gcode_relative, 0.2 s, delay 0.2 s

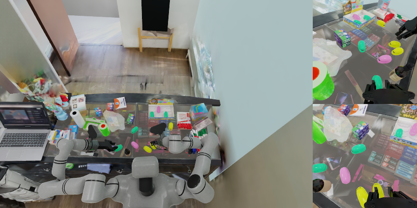R 316 -32 61, 37 30 -88, 49 -87 -9, 29. L 282 225 59, 28 -59 -75, -79 -59 17, 30. Camera -145 -20 1156, 57 -2 -82, 1 -100 3

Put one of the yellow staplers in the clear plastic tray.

T1 G91 G1 X-3.1 Y0.3 Z-3.5 A0.7 B-0.5 C1.9 S29.6
T2 G91 G1 X-1.3 Y0.7 Z-3.8 A-0.5 B0.5 C0.0 S29.6
